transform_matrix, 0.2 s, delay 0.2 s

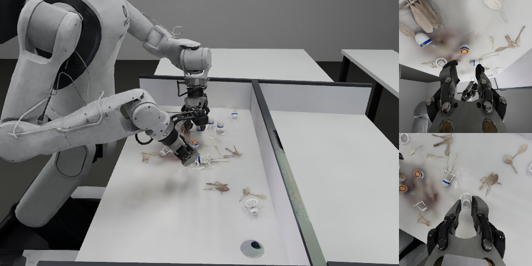R 342 -215 86, 51 32 -80, 44 -89 -8, 23. L 349 -11 81, 0 -39 -92, 98 -20 9, 40. Camera 383 -1096 653, -2 88 -48, 100 2 0
right matrix: 0.737 0.440 0.512 0.342 0.311 -0.895 0.321 -0.215 0.600 -0.078 -0.796 0.086; gripper: 0.023
left matrix: 0.220 0.975 -0.001 0.349 0.897 -0.203 -0.392 -0.011 -0.382 0.086 -0.920 0.081; gripper: 0.040

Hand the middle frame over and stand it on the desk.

right matrix: 0.776 0.515 0.364 0.338 0.461 -0.857 0.229 -0.234 0.430 -0.010 -0.903 0.064; gripper: 0.000
left matrix: 0.194 0.981 -0.019 0.347 0.914 -0.187 -0.359 -0.011 -0.356 0.052 -0.933 0.069; gripper: 0.039
